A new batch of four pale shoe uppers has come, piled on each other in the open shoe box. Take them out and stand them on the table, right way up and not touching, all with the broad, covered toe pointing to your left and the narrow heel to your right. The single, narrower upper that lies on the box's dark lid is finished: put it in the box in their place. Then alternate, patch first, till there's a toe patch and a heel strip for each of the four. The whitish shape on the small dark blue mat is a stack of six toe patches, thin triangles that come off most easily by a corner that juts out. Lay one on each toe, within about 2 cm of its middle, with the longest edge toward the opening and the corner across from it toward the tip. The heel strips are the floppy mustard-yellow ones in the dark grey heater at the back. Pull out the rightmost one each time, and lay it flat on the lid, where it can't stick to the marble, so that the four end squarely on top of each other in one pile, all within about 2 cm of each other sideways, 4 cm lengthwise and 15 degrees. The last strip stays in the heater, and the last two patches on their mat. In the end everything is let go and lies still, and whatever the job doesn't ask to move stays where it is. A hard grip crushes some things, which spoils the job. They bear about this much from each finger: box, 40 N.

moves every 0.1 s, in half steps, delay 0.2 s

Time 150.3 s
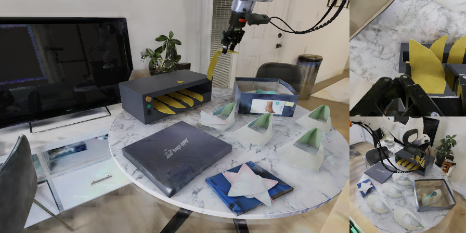C527 R562530487484597519424500435051e622440370

R503498489
R502504491
R502502491
R500502492
R500500494
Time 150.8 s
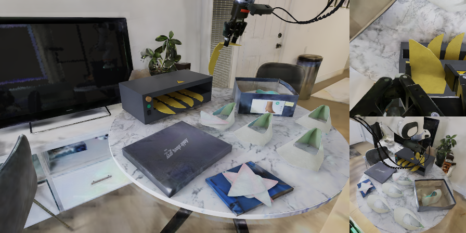C527 R563528486484597519424500435051e623438368

R499498494
R499496494
R499496496
R499496496
R501496496
